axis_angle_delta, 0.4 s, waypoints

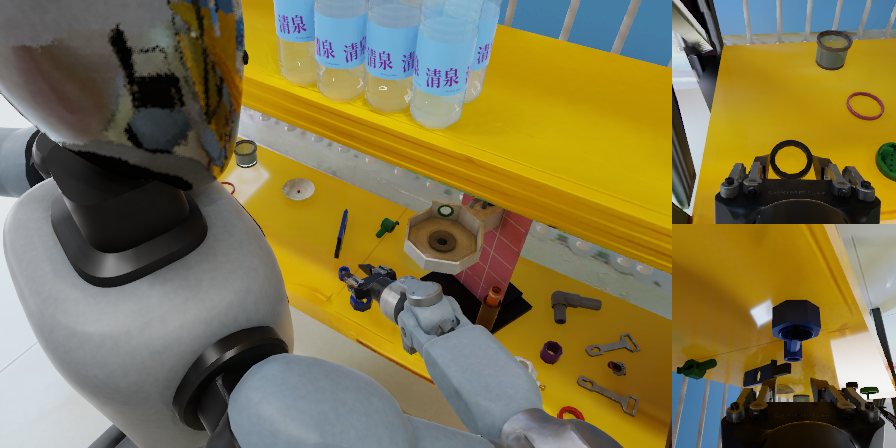R 394 182 63, 15 86 -49, -99 17 1, 38. L 169 734 54, 69 17 -71, 23 -97 -1, 47. Camera -61 -361 924, 42 56 -71, 80 -60 0

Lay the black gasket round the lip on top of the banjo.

right position: -1.5 -5.3 -0.5; rotation: 0.51 0.73 -0.45 20.6; gripper: 3.8
left position: -2.6 -6.2 -0.6; rotation: -0.41 -0.69 -0.60 9.0; gripper: 4.2
